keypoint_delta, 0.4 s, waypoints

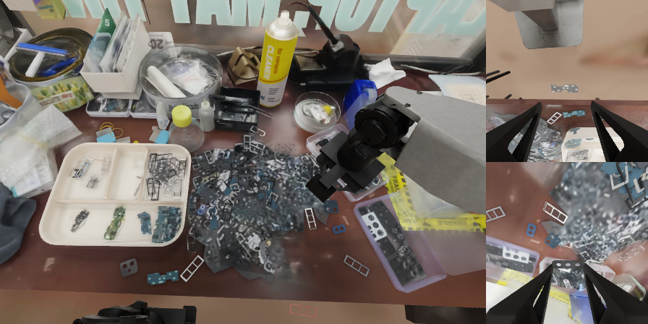R 220 511 226, 0 100 -2, -66 1 75, 51. L -114 526 -46, 0 100 1, -100 0 2, 81. Camera 586, 4 89 45, 100 -5 0

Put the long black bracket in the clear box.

R561517547484502505517500502 L500503496497501497506500495
